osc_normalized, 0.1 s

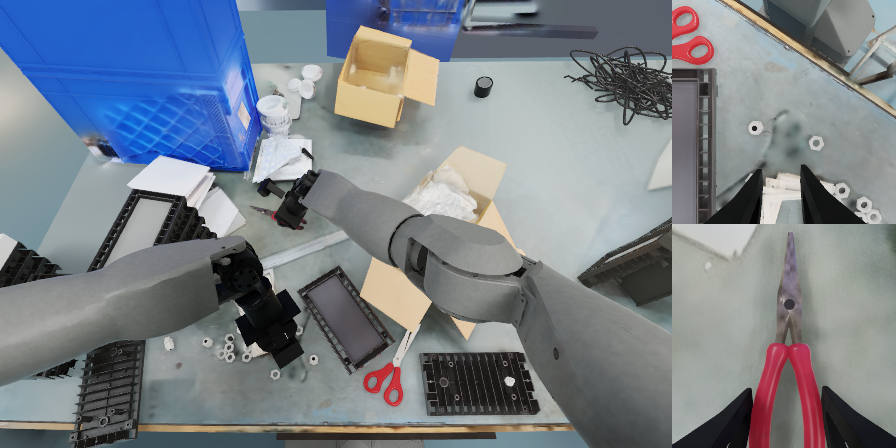R 680 221 29, 18 47 -87, 93 -36 0, 45. L 299 163 172, -35 -25 -90, -58 82 0, 23. Base. Head 0 58. Camera 160 62 819, 53 1 -85, 2 -100 0

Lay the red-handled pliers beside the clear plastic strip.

[-0.006, 0.000, -0.007, 0.000, 0.000, 0.000, 0.16, 0.000, 0.000, 0.000, 0.000, 0.000, 0.000, 0.46, 0.000, 0.000, 0.000, 0.000, 0.000]
